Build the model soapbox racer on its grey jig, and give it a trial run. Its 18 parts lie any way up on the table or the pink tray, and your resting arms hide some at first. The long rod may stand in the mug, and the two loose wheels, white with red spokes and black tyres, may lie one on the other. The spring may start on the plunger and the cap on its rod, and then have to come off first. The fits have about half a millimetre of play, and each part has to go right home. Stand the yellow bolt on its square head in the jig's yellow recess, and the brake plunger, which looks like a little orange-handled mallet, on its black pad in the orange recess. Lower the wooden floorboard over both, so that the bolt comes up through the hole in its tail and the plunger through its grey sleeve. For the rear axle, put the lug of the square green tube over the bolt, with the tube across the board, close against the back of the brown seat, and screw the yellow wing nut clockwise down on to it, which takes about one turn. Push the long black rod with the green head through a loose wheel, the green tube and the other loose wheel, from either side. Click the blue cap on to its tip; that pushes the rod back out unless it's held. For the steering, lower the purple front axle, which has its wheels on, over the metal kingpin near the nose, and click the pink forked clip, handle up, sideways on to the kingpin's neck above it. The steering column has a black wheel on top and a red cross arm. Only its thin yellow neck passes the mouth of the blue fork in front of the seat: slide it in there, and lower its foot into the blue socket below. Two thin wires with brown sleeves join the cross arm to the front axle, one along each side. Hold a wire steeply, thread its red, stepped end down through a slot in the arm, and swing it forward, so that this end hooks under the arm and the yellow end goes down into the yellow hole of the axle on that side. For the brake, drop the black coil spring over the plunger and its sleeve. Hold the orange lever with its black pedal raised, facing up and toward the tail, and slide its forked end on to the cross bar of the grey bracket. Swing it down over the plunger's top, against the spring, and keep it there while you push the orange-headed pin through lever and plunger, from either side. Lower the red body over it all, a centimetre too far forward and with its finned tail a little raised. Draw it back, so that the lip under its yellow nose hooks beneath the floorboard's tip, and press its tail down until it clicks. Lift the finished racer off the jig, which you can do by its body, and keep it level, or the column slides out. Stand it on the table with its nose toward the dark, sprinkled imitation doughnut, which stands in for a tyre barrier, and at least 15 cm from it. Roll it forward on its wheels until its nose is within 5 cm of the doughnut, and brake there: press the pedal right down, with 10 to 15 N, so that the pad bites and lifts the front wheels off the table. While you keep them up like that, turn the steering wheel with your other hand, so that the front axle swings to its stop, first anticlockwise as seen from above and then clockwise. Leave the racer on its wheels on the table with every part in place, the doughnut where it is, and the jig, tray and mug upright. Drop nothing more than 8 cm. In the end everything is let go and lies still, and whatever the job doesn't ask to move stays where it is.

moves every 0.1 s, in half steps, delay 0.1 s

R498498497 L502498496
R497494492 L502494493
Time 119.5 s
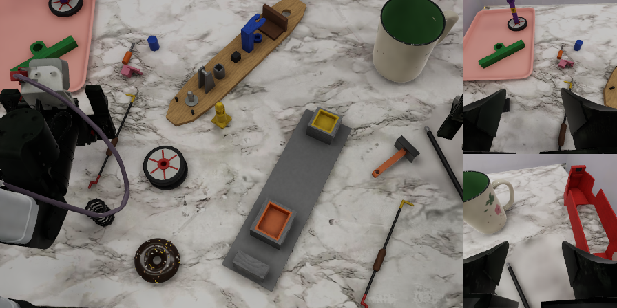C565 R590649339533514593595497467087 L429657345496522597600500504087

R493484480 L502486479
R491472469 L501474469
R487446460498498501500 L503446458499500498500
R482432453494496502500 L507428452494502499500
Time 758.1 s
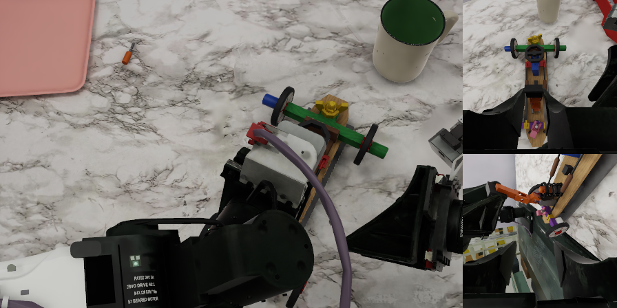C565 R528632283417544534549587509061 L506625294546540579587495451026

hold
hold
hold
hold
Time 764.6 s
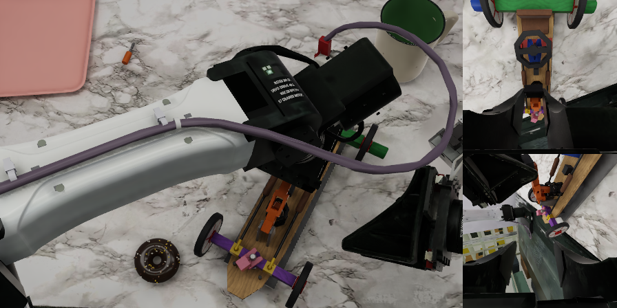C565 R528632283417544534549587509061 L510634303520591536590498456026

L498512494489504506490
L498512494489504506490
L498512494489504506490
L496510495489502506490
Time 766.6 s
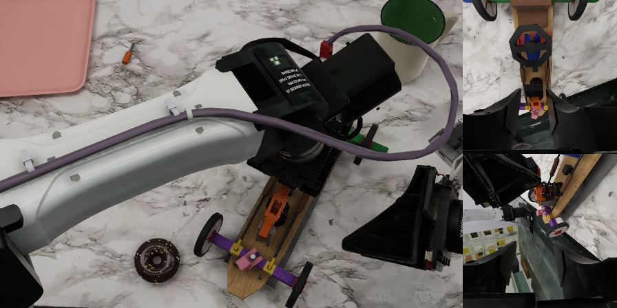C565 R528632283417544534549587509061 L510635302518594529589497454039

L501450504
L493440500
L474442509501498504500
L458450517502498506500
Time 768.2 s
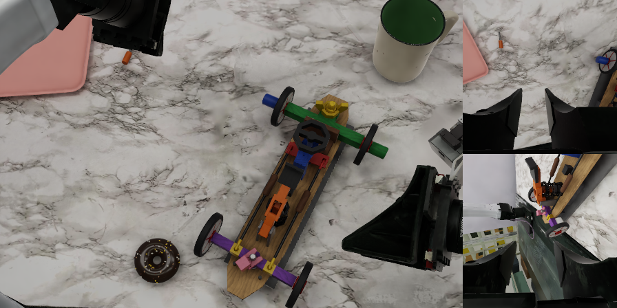C565 R528632283417544534549587509061 L460623349516583554596499473034

L412508616529506488500
L428534610524508489500
L458572587521510492500
L478600567517510492500
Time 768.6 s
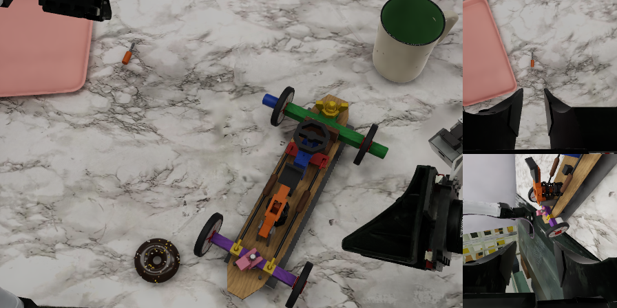C565 R528632283417544534549587509061 L442625366517575563597497478032

L502632539512512493500
L515644526511512494500
L518622521512510496500
L518596521515508496500
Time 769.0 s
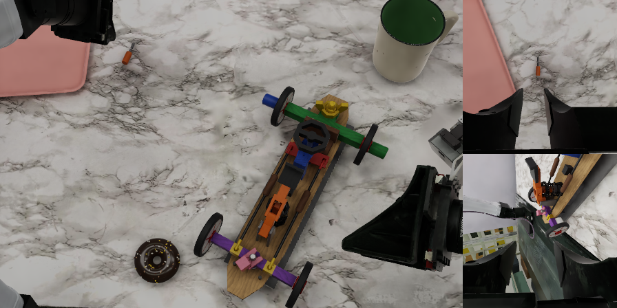C565 R528632283417544534549587509061 L439646369519576563597496476032

L518554524516506495500
L516530521516506495500
L515514516512506496500
L514510509509506496500
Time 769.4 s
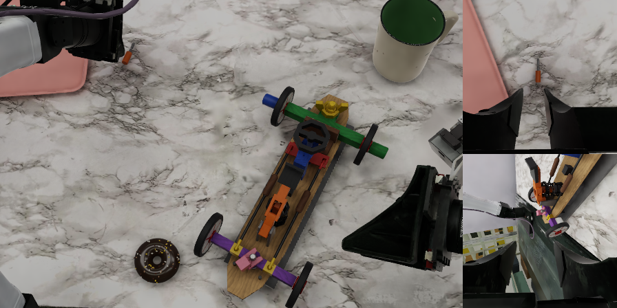C565 R528632283417544534549587509061 L439656371519573566597497475032

L514512502505506496500
L513514498502506496500
L514516495500506497500
L514516492500506497500
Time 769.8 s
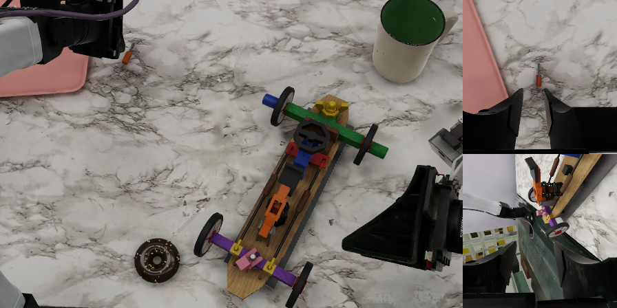C565 R528632283417544534549587509061 L439655373520571568597497475032

L512516493
L506512495
L504504499
hold
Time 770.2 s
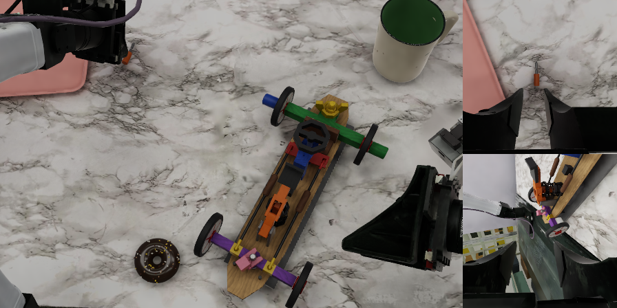C565 R528632283417544534549587509061 L440658372522571567596496473032

hold
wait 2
L503504500
L506510501
L508522504498502501500
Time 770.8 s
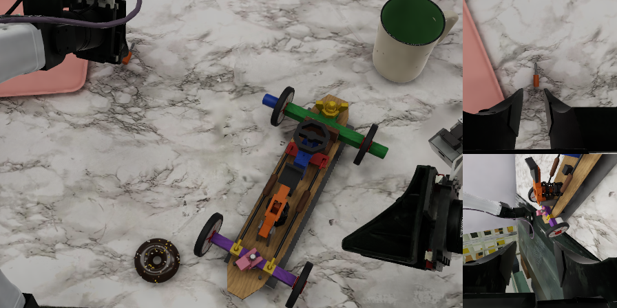C565 R528632283417544534549587509061 L440658372522571567596496473032

L509532506
L506530505
L505526506
L503518508
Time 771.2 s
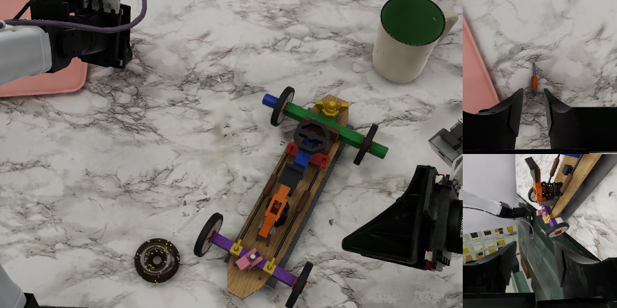C565 R528632283417544534549587509061 L441662373522572566596496472032

L504514509
L505518506
L504518505
L504518505
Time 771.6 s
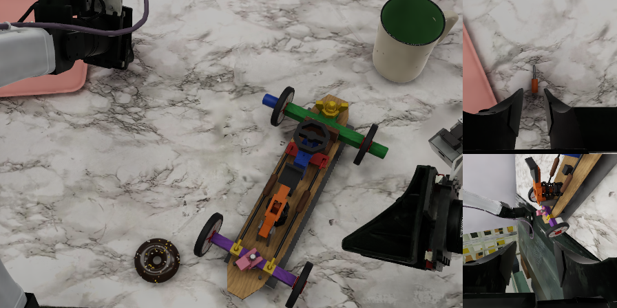C565 R528632283417544534549587509061 L441664374522571567596496472032

L504516505
L504514502
L504512502
L504508502
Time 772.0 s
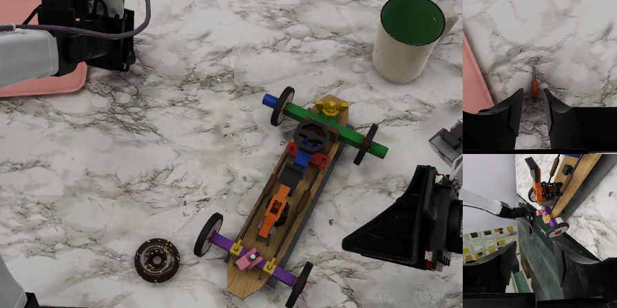C565 R528632283417544534549587509061 L441666374522571567596496472032

L504508502
L503508500
L503506500
L503504500
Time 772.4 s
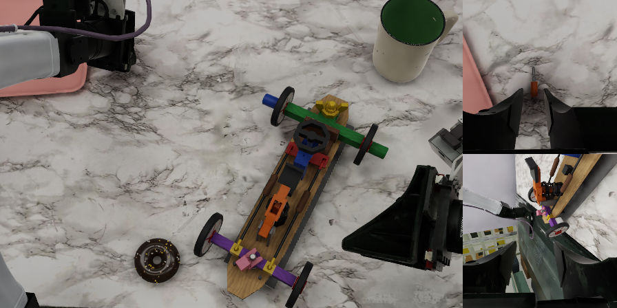C565 R528632283417544534549587509061 L441666374523571567596496472032

L503504500
L502504499
hold
hold
hold
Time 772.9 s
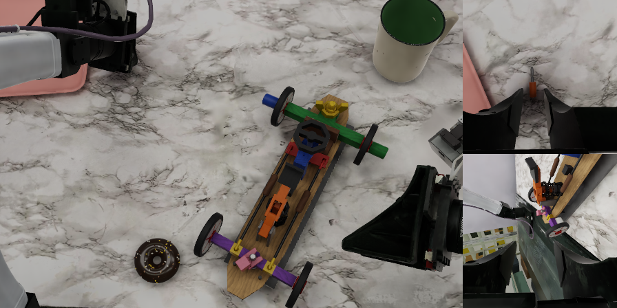C565 R528632283417544534549587509061 L441667374523571566596496471032

L498500501500500500469
L498500501500500500469
L498500501500500500480
L498500501500500500491
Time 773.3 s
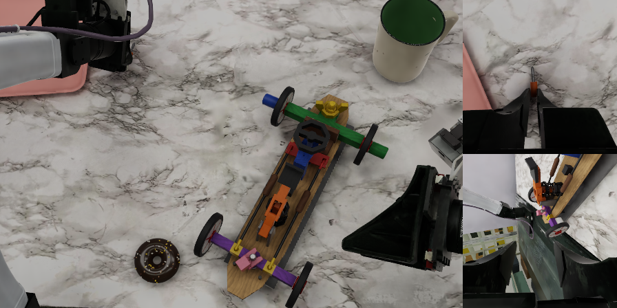C565 R528632283417544534549587509061 L441667374523571566596496471010

L498500501500500500491
L498500501500500500491
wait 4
R497500502502496499486 L498492501
R494498505503492498486 L498486501
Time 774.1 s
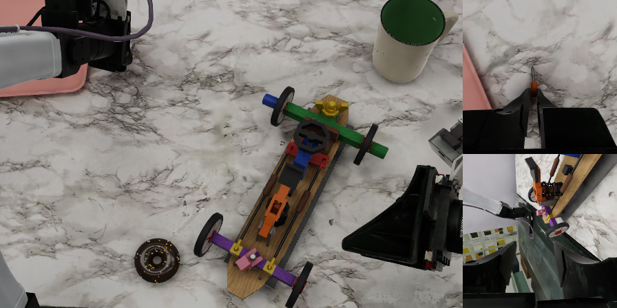C565 R528632283417544534549587509059 L441667374523571566596496471010

R487496512507482492474 L500468500
R480492523512474489483 L502452496
R467484535520456480473 L509432486
R458484544525444474484 L517412472
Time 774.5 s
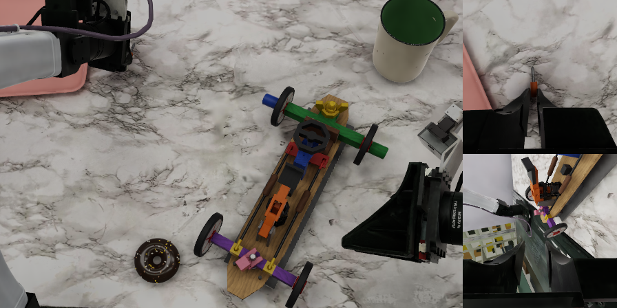C565 R527633285416548528552585511030 L441667374523572566596496471010

R450486553530430467478 L534392452
R448494554531422461488 L549378435506500498491
R450498550531418459487 L558388411507508500491
R457500545532414456500 L559410393503516500491
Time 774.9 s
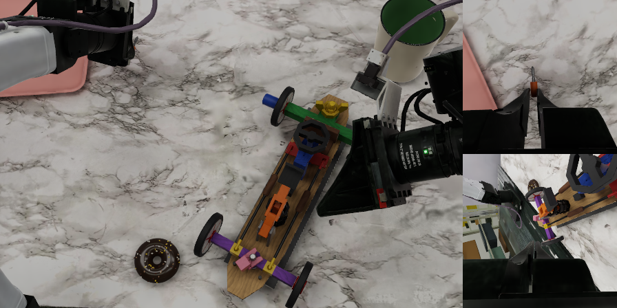C565 R518631295419558505556575536001 L447655369525571566595497468010

R467506535526418455500 L554440389502536503491
R476508525521422454500 L550456394506554505491
R490510510514434459500 L548472401510576507491
R502508499509446463500 L552480406513594508491
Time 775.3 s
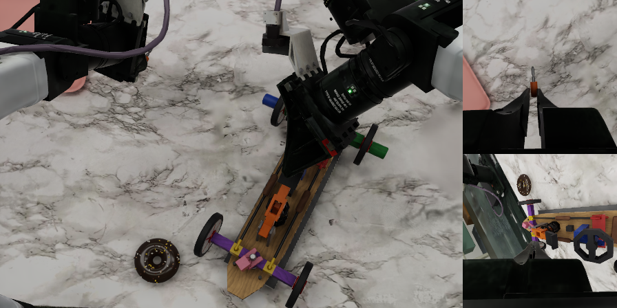C565 R508630307432572487548557567000 L454647355535569563588499453010

R513506488504460472500 L558482408518608507491
R517502482500472477500 L564484406519616506491
R517502480498482484500 L564486399519618506491
R514500479496488488500 L563484395519620506491
